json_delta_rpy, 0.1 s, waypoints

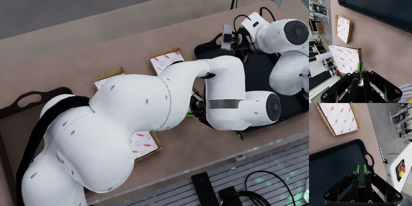R 519 -271 106, 60 7 -80, 77 -34 55, 17. L 331 -25 93, 56 33 -76, -66 -38 -65, 7. Camera -222 307 1134, 50 -19 -84, -34 -94 1

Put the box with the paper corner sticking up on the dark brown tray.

{"right": {"position": {"x": -0.5, "y": 0.3, "z": -1.0}, "rotation": {"roll": 0.1, "pitch": 0.2, "yaw": 0.0}}, "left": {"position": {"x": 0.6, "y": -0.6, "z": 1.0}, "rotation": {"roll": -0.2, "pitch": 0.5, "yaw": -0.4}, "grip": 0.09}}
